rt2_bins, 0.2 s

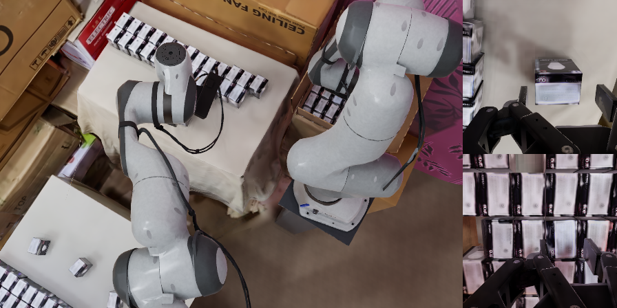R 70 -630 -37, -4 8 -100, 100 3 -4, 42. L 457 -291 76, -1 8 -100, -18 98 8, 73. Camera 124 -16 1362, 11 -18 -98, -86 -51 0

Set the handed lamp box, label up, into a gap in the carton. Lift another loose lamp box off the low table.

0 129 131 152 128 128 128 132 125 143 141 127 130 130 44
